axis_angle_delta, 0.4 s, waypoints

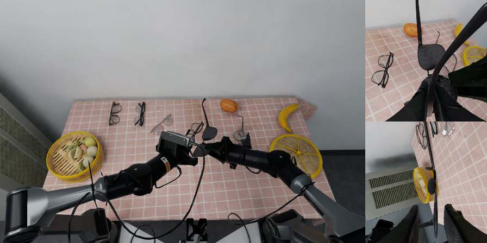R 227 -76 231, 43 81 -40, -27 -31 -91, 25. L 219 2 280, 67 -57 -47, -50 -82 28, 6. Camera -121 19 923, 56 0 -83, -1 -100 -1

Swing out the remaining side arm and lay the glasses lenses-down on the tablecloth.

right position: 0.3 -1.2 0.2; rotation: -0.14 0.35 -0.93 1.9; gripper: 2.6
left position: 0.1 -0.2 0.4; rotation: 0.07 -0.73 -0.68 0.8; gripper: 0.2
